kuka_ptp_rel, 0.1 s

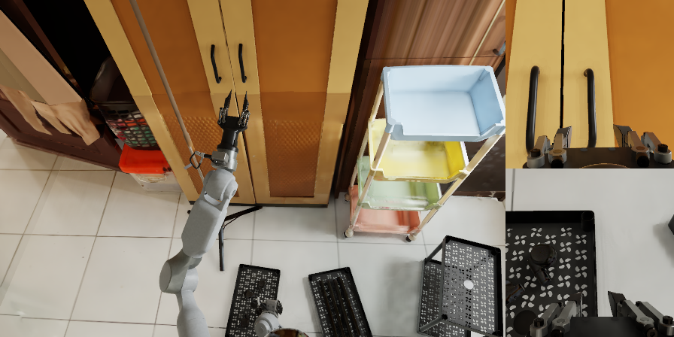R joints -52 91 -26 78 58 -20 68, 395 73 95, 53 -6 -84, -11 -99 -1, 29. L joints -21 -64 7 -74 -51 20 -18, 802 168 1041, 90 -15 40, -17 -99 0, 48. Camera -6 -2 1839, 55 11 -83, 7 -99 -9

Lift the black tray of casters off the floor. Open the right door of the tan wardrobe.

R: PTP_REL {A1 0.09, A2 -0.01, A3 -0.05, A4 0.00, A5 0.09, A6 0.02, A7 0.04}
L: GRIP(48.3)
